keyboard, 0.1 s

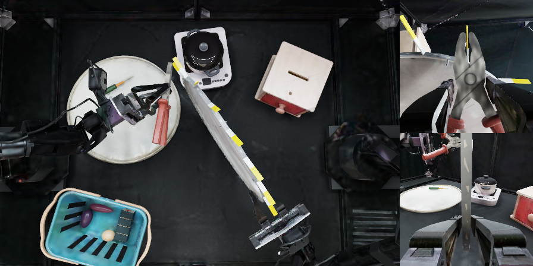R 147 708 -82, -53 15 83, 84 -2 54, 10. L -68 604 146, 85 -2 53, -1 -100 -2, 33. Camera 857, 1 100 9, 100 -1 0

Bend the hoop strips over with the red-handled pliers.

R> x10 L> x33
